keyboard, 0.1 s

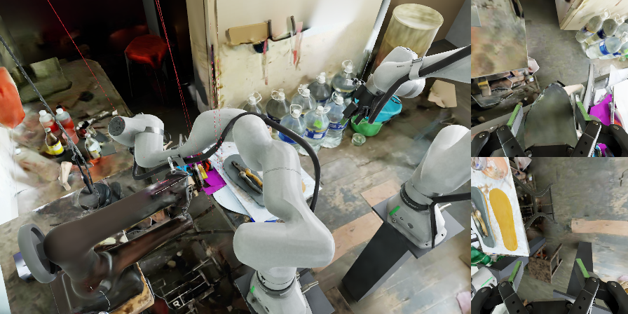R 462 993 962, -38 91 -14, 80 41 43, 90. L -348 1131 948, 14 88 46, 91 -29 29, 90. Camera 1173, 0 78 62, 100 -1 0

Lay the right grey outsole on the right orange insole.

L> d1 f1 s2
